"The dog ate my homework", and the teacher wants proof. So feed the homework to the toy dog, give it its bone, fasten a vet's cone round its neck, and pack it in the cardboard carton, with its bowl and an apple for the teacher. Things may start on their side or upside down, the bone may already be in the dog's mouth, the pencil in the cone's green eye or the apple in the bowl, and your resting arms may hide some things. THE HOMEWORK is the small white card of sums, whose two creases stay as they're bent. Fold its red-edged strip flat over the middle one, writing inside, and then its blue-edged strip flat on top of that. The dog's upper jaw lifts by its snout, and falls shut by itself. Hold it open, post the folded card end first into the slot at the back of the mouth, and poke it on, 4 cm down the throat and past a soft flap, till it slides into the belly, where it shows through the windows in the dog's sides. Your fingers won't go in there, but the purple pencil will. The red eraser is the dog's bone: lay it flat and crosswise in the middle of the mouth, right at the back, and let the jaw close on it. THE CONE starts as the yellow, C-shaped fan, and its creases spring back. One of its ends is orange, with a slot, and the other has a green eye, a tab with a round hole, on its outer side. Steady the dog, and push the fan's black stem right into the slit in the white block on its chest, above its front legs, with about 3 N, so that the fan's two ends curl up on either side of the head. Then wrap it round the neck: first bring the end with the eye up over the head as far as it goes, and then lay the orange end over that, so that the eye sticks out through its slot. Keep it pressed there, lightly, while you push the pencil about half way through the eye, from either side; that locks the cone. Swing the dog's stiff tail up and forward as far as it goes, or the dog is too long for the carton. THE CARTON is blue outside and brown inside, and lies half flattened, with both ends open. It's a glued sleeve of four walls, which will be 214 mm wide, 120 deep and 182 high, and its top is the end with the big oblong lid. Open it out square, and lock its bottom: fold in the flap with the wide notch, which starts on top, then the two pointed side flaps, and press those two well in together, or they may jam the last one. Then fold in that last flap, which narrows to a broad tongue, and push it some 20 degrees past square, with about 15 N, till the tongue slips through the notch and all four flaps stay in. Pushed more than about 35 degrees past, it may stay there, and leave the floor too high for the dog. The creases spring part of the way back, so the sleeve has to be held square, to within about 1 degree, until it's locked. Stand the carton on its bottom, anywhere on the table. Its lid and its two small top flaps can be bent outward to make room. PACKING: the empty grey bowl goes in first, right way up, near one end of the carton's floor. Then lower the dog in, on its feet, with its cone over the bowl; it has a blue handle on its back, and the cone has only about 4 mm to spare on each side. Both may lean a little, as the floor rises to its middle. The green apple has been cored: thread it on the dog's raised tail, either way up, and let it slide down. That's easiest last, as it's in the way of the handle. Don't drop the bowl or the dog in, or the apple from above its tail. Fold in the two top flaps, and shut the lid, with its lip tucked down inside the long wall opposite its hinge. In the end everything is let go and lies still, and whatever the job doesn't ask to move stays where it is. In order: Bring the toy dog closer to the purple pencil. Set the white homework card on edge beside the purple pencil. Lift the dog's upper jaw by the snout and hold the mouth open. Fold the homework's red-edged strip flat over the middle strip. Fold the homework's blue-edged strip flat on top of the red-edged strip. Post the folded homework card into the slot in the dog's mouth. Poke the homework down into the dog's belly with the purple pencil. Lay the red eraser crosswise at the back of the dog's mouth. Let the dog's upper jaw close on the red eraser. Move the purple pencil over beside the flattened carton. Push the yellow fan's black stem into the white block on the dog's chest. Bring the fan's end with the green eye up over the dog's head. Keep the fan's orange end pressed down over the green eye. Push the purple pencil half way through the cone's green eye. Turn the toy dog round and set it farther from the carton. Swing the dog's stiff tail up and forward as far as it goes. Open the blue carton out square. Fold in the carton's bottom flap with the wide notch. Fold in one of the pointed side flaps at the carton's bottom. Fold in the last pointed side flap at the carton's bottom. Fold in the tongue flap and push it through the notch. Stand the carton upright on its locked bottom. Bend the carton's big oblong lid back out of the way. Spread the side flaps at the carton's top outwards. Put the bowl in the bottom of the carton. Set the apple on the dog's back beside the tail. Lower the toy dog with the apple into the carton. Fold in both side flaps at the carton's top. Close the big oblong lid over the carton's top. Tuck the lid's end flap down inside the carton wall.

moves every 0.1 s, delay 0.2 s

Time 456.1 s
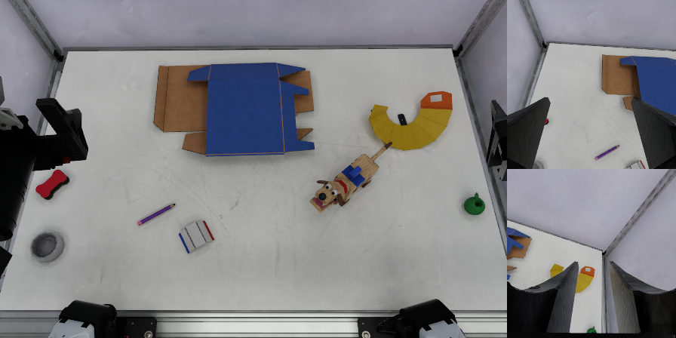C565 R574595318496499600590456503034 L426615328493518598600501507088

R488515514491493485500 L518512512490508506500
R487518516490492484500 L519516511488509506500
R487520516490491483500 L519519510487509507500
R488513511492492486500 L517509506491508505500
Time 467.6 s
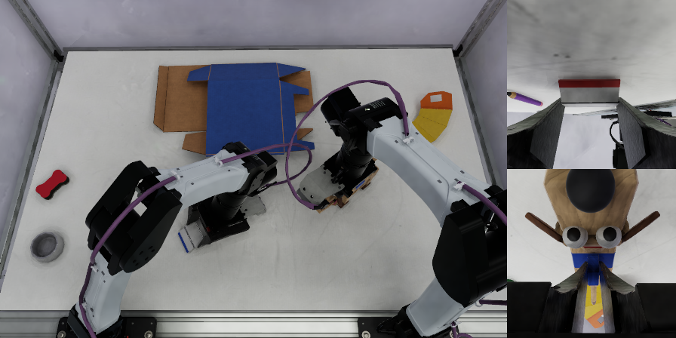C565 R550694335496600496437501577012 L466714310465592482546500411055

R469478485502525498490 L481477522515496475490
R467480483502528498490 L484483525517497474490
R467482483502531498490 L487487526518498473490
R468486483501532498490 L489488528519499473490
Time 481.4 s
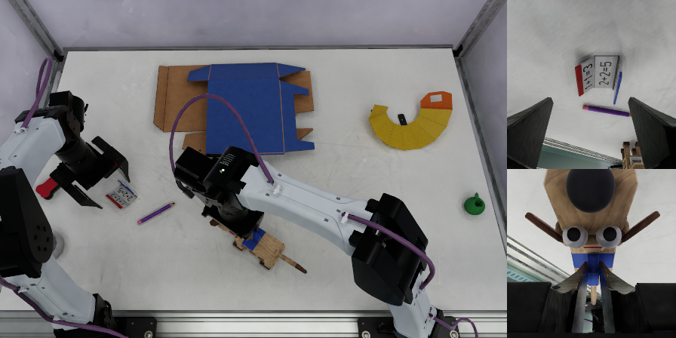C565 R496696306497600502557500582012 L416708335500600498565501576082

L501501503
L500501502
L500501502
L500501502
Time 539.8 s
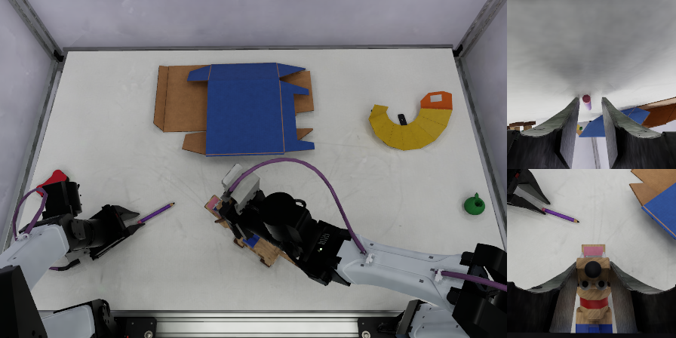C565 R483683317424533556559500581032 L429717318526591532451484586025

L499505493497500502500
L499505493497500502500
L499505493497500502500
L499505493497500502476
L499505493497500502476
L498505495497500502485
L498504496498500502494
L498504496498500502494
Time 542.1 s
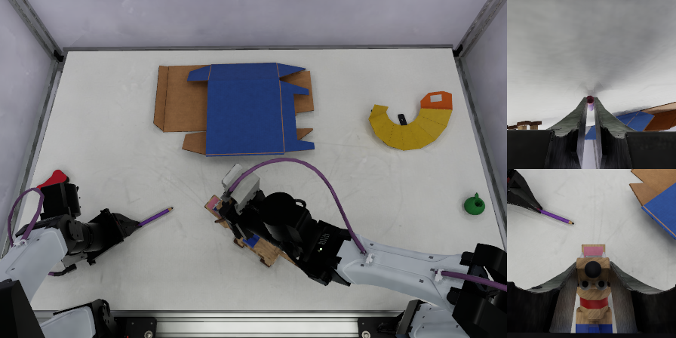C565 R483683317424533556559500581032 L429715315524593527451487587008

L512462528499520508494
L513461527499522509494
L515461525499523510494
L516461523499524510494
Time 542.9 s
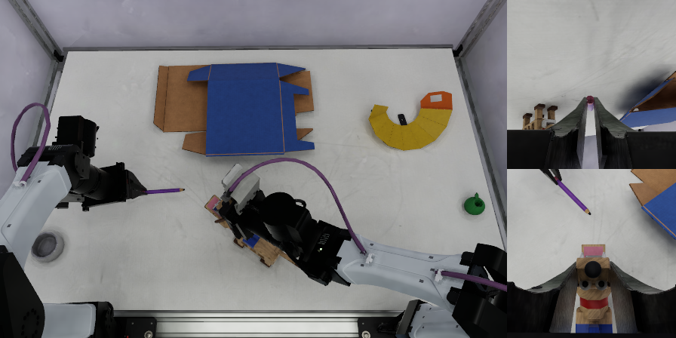C565 R483683317424533556559500581032 L436696329516598515492486599008

L520464509498524510494
L520464508498524510494
L521465505498524511494
L521466504498524511494
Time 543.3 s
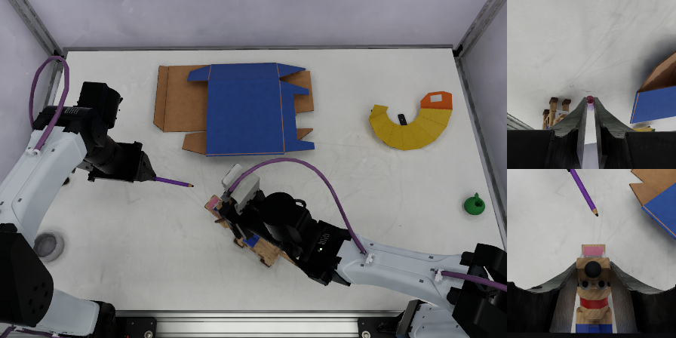C565 R483683317424533556559500581032 L443687334508599510518489598008

L519468501498523510494
L517470499498522510494
L513474497498518508494
L511476497499516507493
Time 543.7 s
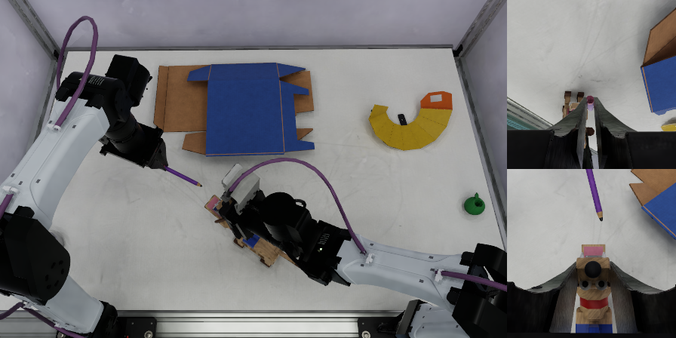C565 R483683317424533556559500581032 L450680337500600507542494590008

L509483496499512505493
L508488496500509504493
L507496497501506503494
L507500499502504501493
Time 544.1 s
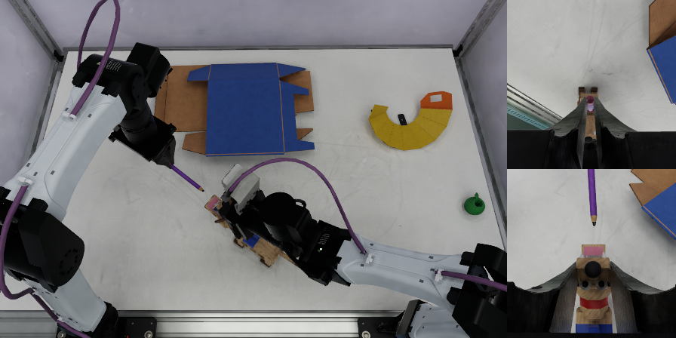C565 R483683317424533556559500581032 L454675336494600504556500583008

L507502501502502500493
L506503501
L506503502503500499493
L507504504504500499493
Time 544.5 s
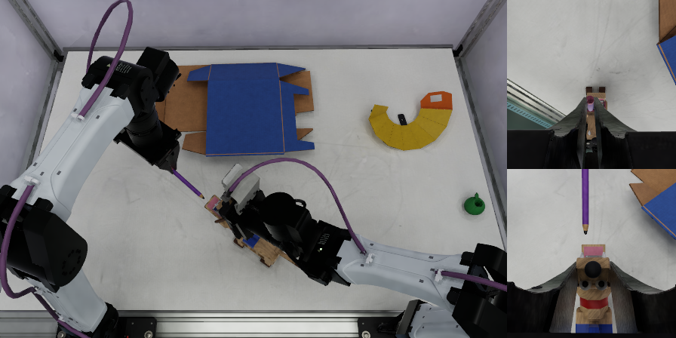C565 R483683317424533556559500581032 L455677334492600502560503580008

L508504504504500498493
L508502505505499498493
L507499507506499498493
L507495507506499497493
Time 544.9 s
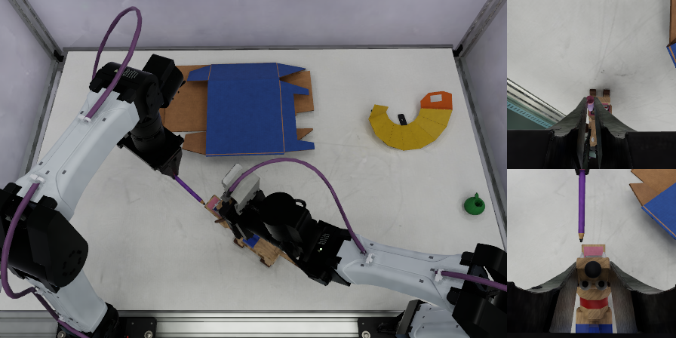C565 R483683317424533556559500581032 L456680333490600500561506579008

L506492507506499497493
L505491507506498497493
L505491506505498497493
L505491506505498498493
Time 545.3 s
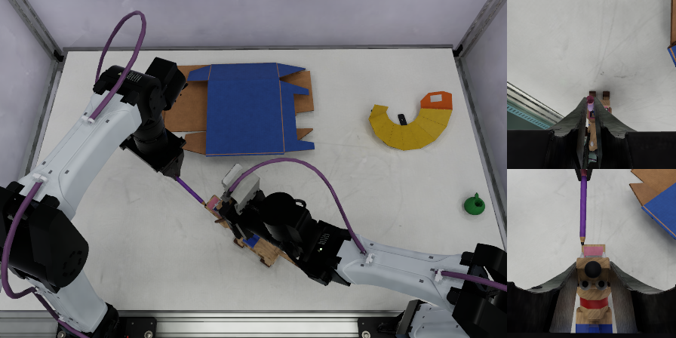C565 R483683317424533556559500581032 L456682333490600501561505579008

L505491506505498498493
L505491506505498498493
L505491506505498498493
L505491506505498497493
L505491505505498497493
L505491505505499497493
L505491505505499498493
L505491505505499498493
L504491504504498498493
L504491505504498498493
L503491505504498498493
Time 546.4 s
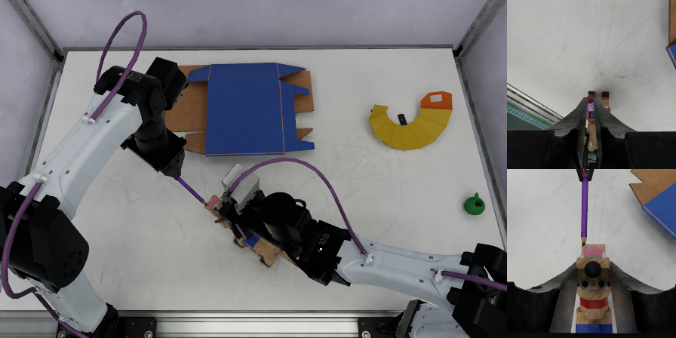C565 R483683317424533556559500581032 L456682333490600501562505579008

L503491505505498498493
L503491505505498498493
L504491505504498498493
L504491505504498497493
L504491505504498497493
L504491505504498497493
L504491505504498498493
L504491505504498498493
L504491505504498498493
L506492507504498498493
L508494508504498498493
L510496508504498497493
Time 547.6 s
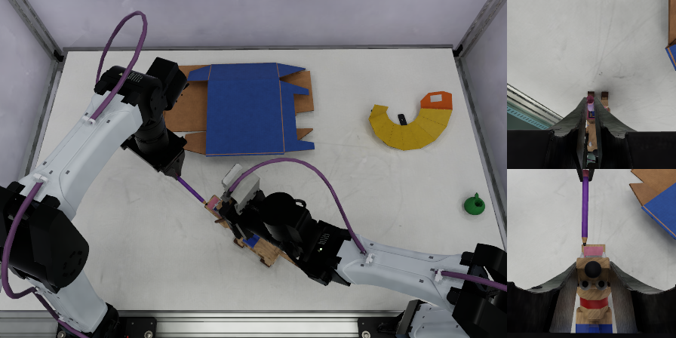C565 R483683317424533556559500581032 L457682333490600501561505579008

L510499507504498498493
L510501506504498498493
L510504503504499498493
L509506500503499498493
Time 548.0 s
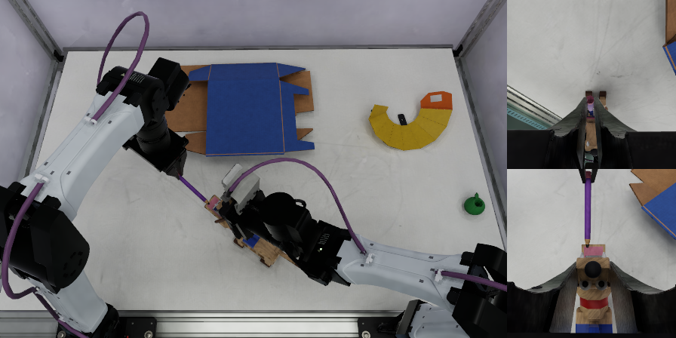C565 R483683317424533556559500581032 L458682334491600502561504580008

L509506498
L508502499503498498493
L508502499503498499493
L508503499502498499493
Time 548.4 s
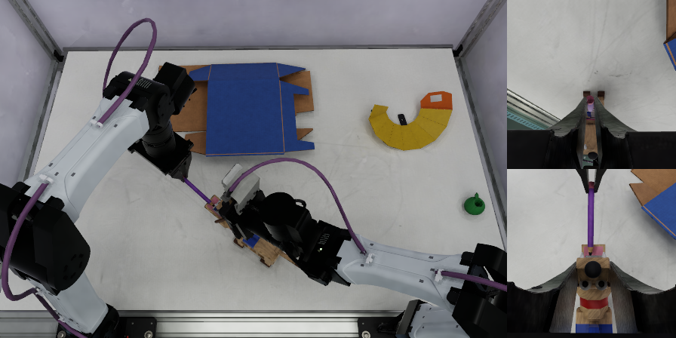C565 R483683317424533556559500581032 L460684333492600503561503579008

L508502499503498499493
L506501500503498499493
L504500501503498499493
L502498503503498499493
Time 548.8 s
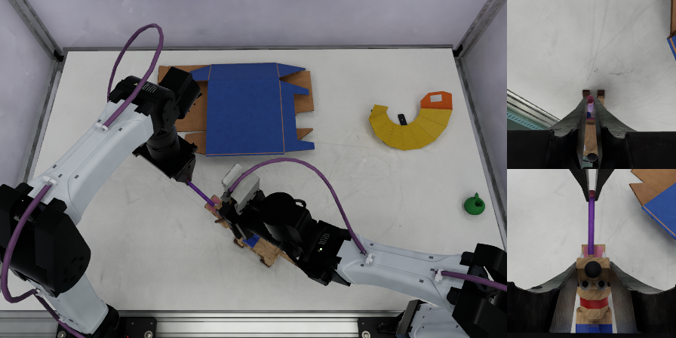C565 R483683317424533556559500581032 L462685332492600503561503579008

L501497503503499499493
L501497503503499499494
L501497503503499499494
L501497504503499499494
L501497503503499499494
L501497503503499499494
L501497503503499499494
L501497503
L501497504
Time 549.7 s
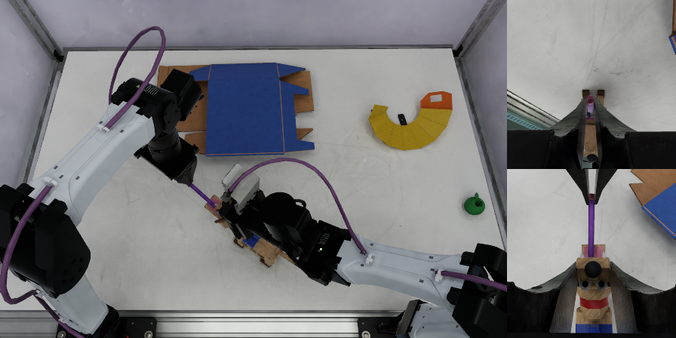C565 R483683317424533556559500581032 L462686331492600503561503580008

L501497504
L501498504
L501497503
L501498503
L501498503
L501498503
L501497503
L501498503
L501498503
L500498502
L500498502
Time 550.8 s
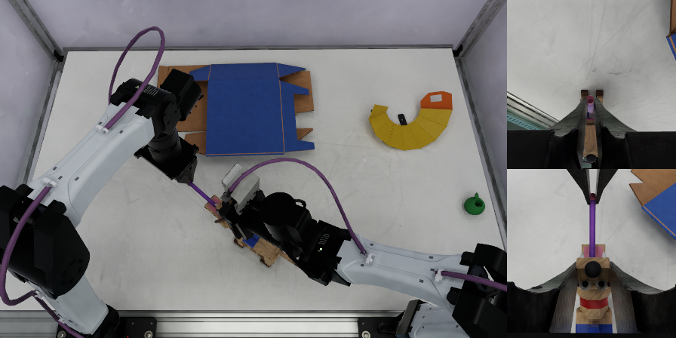C565 R483683317424533556559500581032 L462686332492600504560502580008

L500498502
L500498502
L505500498
L509502494502499501494
L514505491
L516506489502499502493
L515507489
L514507489
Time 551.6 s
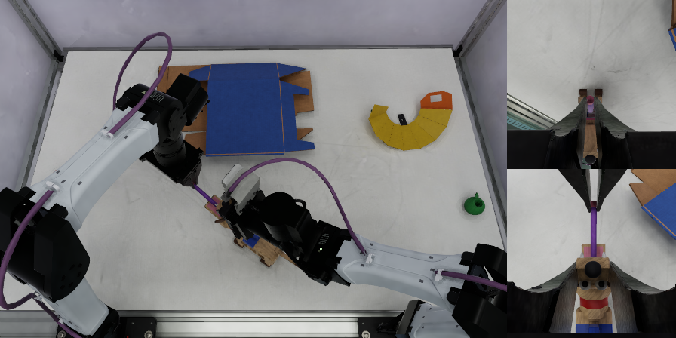C565 R483683317424533556559500581032 L466687329492599506561501580008

L514506488
L515506488
L511504492
L510504493
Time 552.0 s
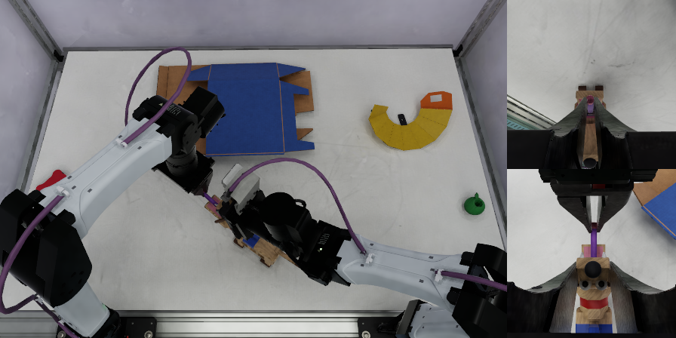C565 R483683317424533556559500581032 L470689326491599506560501580008

L508503494
L508504492
L508503492
L508503492
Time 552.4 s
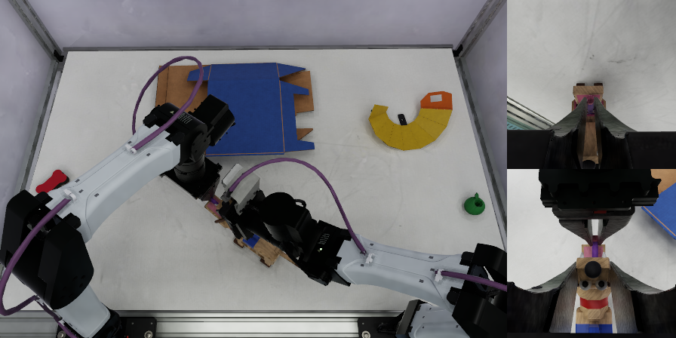C565 R483683317424533556559500581032 L473691324490599507560500580008

L507502493
L507503493
L507503492
L505502494
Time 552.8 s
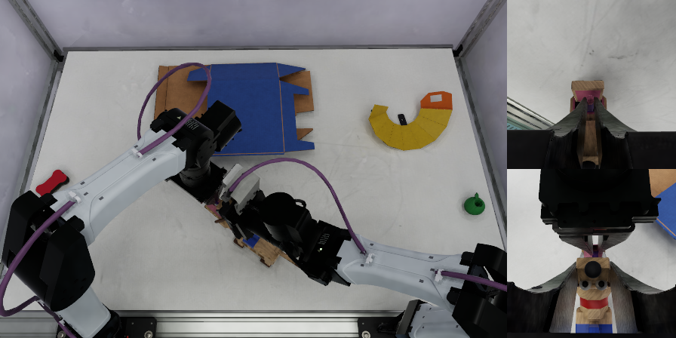C565 R483683317424533556559500581032 L476692323490599508560500580008

L503501495
L503501495
L503501495
L503501495
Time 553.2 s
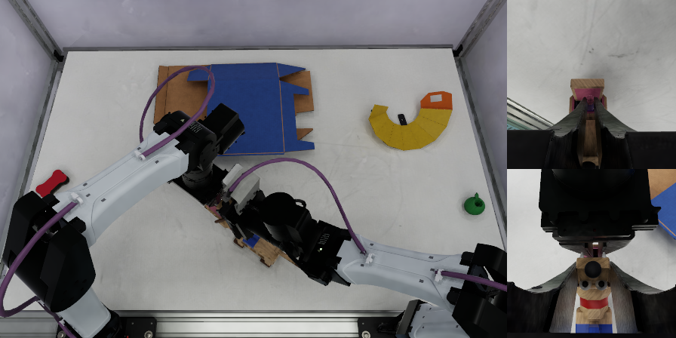C565 R483683317424533556559500581032 L476692322490599508559499581008

L503501495
L502501495
L502501495
L502501496
L502501496
L503501495
L503501495
L503501495
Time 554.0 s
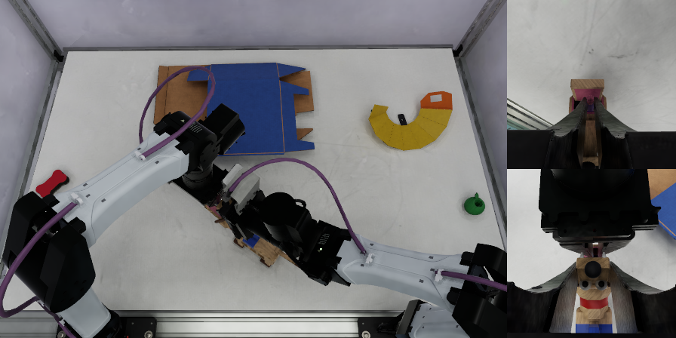C565 R483683317424533556559500581032 L476692322489599508559499581008

L503501495
L503501495
L502501496
L494496502
L486491508
L478486514
L473482519
L468477524
L467474525
L465472524501504501494
L464472523500504502494
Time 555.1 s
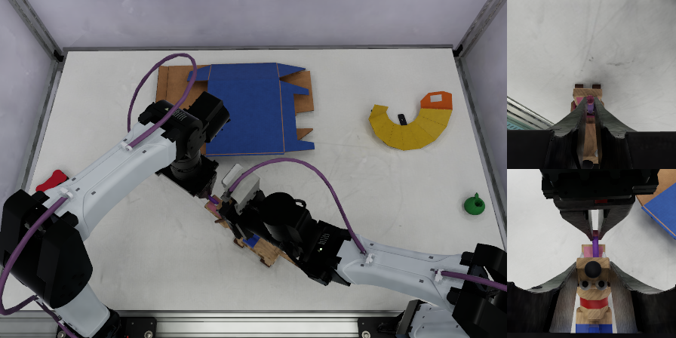C565 R483683317424533556559500581032 L471689327491599507557500582008

L462471522499504502494
L460471522499504502494
L463478518497504502494
L467486513496505503494
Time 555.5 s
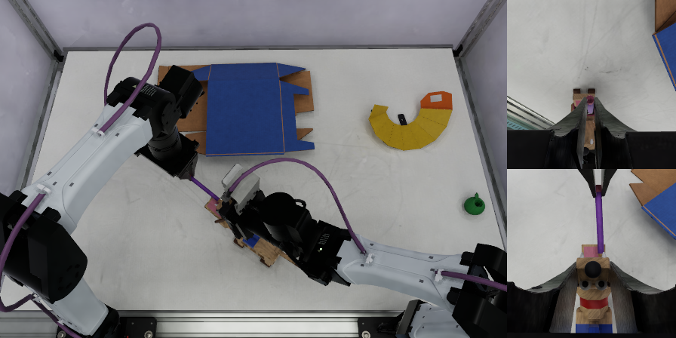C565 R483683317424533556559500581032 L462681334492599510557496582008

L475497506493506502494
L480505502492506501494
L480519498489508497493
L477530495487509494494
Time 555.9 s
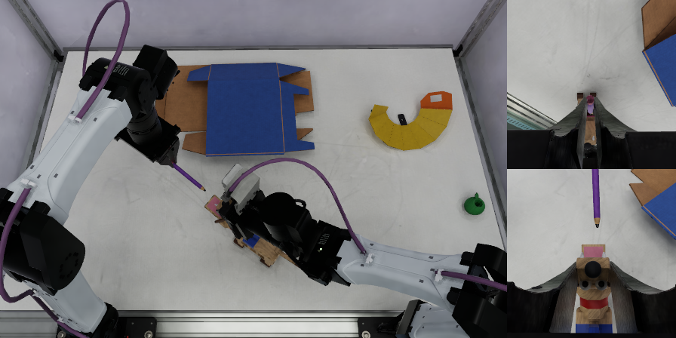C565 R483683317424533556559500581032 L455677338492599508558498581008

L475540489485510492493
L476546487484511490494
L481543490487511489494
L483541490489511487494
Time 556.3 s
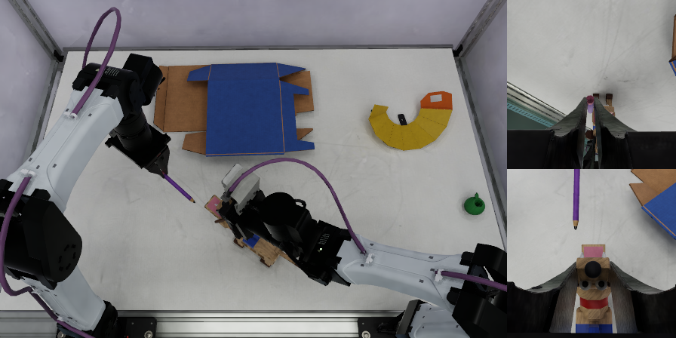C565 R483683317424533556559500581032 L449684334496600496562506578008

L484541488491511486494
L485538487492510486494
L485538485493509485494
L487535487494508485494
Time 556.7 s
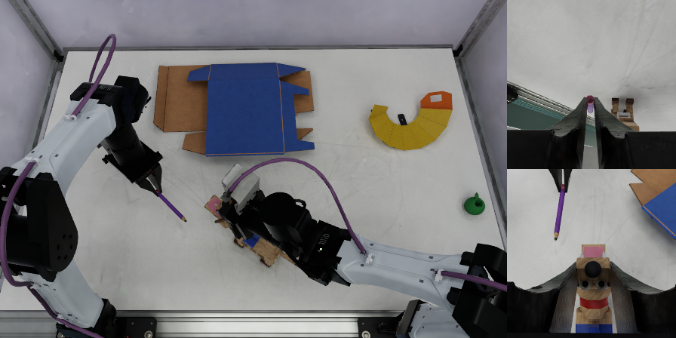C565 R483683317424533556559500581032 L444697328505598483568509573008

L490527490496506487494
L492524493497505489494
L493521495499505490494
L494518496499504492494
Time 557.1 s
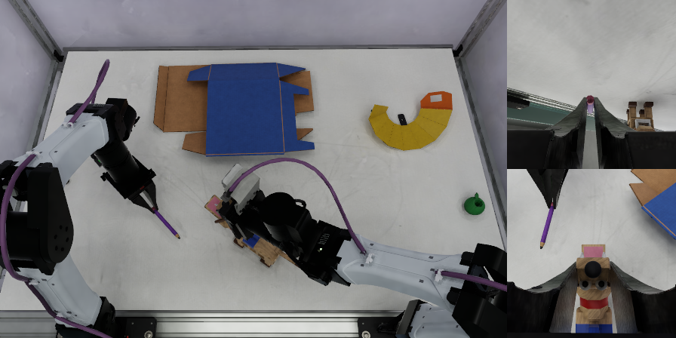C565 R483683317424533556559500581032 L441706323515596476572506569008

L494518497499503493494
L495517500499502495494
L495516501499502496494
L495515501499501497494
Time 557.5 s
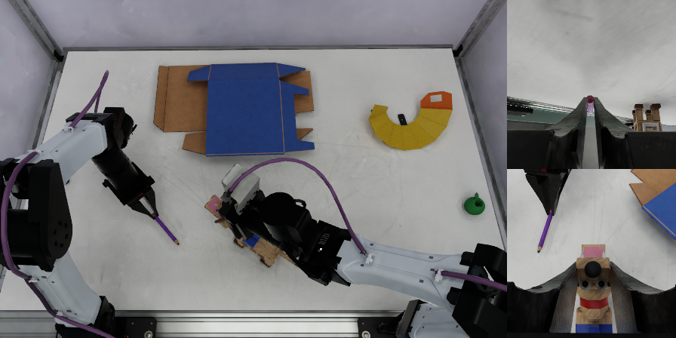C565 R483683317424533556559500581032 L440711321520595475575502567008

L495513501499501497494
L495513500498500497494
L495513500498500497494
L494513499498500497493
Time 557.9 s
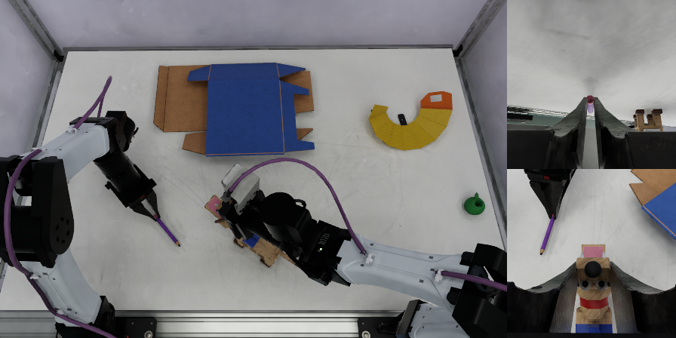C565 R483683317424533556559500581032 L441714321520595475575501566008

L494510499498500498494
L494507500
L494505500
L494505499498500498493
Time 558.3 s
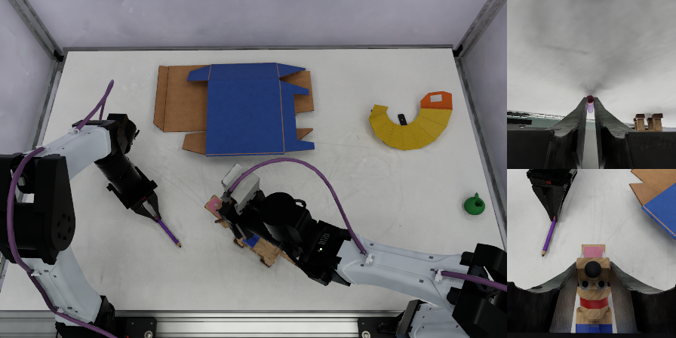C565 R483683317424533556559500581032 L441716321521595475575501566008

L494504499498500498494
L494504499498500498494
L494504498498500498493
L494504498498500498493
L494504498498501498494
L494504498497500498493
L494504499498500498494
L494504499498500498494
L494503499498500498494
L494503498497500498493
L494503498497500498493
L494503498497500498493
L494503498497500498493
L494503498497500498493
L495503498498501498493
